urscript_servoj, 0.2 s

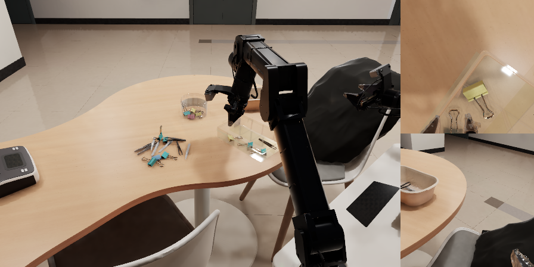R joints 7 2 0 -3 12 -2, 248 -315 132, 99 -9 -13, -8 -99 6, 88. L joints -32 143 144 -87 -13 -63, 440 85 84, 14 16 -98, 54 -84 -6, 19. Camera -119 709 565, 63 -56 -53, -66 -75 0
servoj([0.1194, 0.0400, 0.0064, -0.0529, 0.2013, -0.0380]) # right
rq_move(0) # right
servoj([-0.5601, 2.4887, 2.5104, -1.5250, -0.2243, -1.0926]) # left
rq_move(200) # left

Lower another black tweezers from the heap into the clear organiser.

servoj([-0.5128, 2.4829, 2.4861, -1.4655, -0.2464, -1.1571]) # left
rq_move(198) # left
